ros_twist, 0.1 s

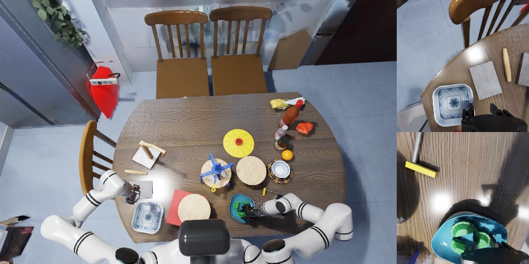R 173 -224 26, -2 40 -91, -100 -5 0, 30. L 270 295 170, 0 0 -100, 94 -33 0, 42. Camera 71 -10 1302, 42 -1 -91, -5 -100 -2

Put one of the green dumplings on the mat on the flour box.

right_twist: {linear: {x: 0.002, y: 0.003, z: 0.001}, angular: {x: 0.00, y: 0.00, z: 0.00}}
right_gripper: {position: 0.018}
left_twist: {linear: {x: 0.000, y: 0.000, z: 0.000}, angular: {x: 0.00, y: 0.00, z: 0.00}}
left_gripper: {position: 0.042}
